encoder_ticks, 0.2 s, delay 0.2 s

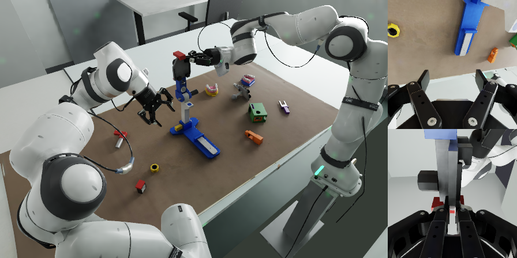R joints 1 14 15 -110 109 98 54, 579 5 376, 2 97 23, -100 1 5, 9. L joints 65 49 -104 -112 17 99 -50, 452 191 234, -32 -41 -85, 19 -91 36, 78. Camera -175 522 868, 57 -42 -70, -59 -81 0
2062,2210,2215,801,3283,3159,2668,9,2790,2602,867,773,2238,3175,1483,78

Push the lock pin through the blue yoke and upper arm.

2065,2262,2215,862,3287,3191,2807,0,2790,2602,867,773,2238,3175,1483,78
